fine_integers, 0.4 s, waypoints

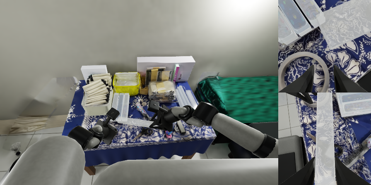R 400 -1 100, 12 66 -74, 98 -18 0, 29. L 397 183 41, 49 -33 -81, -58 -82 -2, 30. Base. Camera 64 61 650, 70 -1 -72, -1 -100 0
40031,-145,9963,-19698,-16384,-7583,2893,39668,18259,4144,27014,-8716,8843,2962,0,0,0

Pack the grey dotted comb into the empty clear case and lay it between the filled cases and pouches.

39834,3319,10059,-18297,-17623,-7051,2114,38706,18592,5790,26602,-9203,8474,3436,0,0,-7
